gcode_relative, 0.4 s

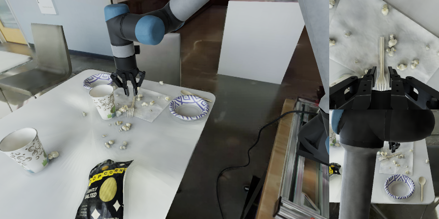R 648 106 69, 1 0 -100, -83 -56 0, 22. Camera 173 535 457, 47 -64 -62, -83 -56 -4

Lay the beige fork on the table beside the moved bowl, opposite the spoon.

G91 G1 X-0.4 Y-0.4 Z-1.3 A0.0 B0.0 C0.0 S22.0
